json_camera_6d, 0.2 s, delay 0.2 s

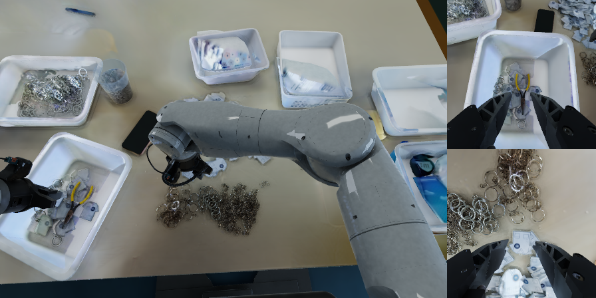R -94 59 821, 0 42 91, -88 -44 20, 50. L -418 105 697, 11 8 99, 96 26 -13, 33. Camera 799, 0 -43 -90
{"right": {"position": [-0.094, 0.059, 0.821], "rotation": [-0.482, 0.793, -0.372, -0.876, -0.437, 0.203], "gripper": 0.050}, "left": {"position": [-0.418, 0.105, 0.697], "rotation": [0.268, -0.962, 0.048, 0.957, 0.260, -0.127], "gripper": 0.033}}

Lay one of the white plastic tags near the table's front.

{"right": {"position": [-0.095, 0.065, 0.828], "rotation": [-0.493, 0.784, -0.376, -0.870, -0.445, 0.213], "gripper": 0.048}, "left": {"position": [-0.418, 0.105, 0.697], "rotation": [0.268, -0.962, 0.047, 0.957, 0.261, -0.126], "gripper": 0.034}}
